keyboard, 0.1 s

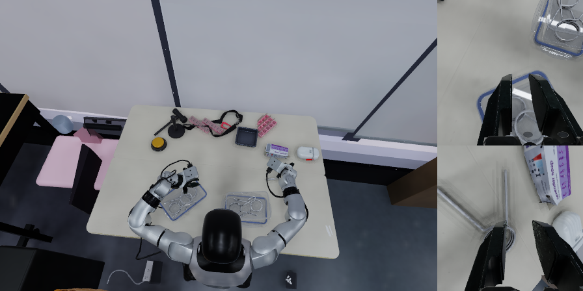R 316 1096 497, 6 84 54, 50 -49 71, 27. L -88 1031 398, 68 71 19, 27 0 -96, 17. Camera 1175, 0 87 49, 100 -1 0

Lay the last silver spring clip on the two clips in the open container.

R> d1 f10 w2 j1
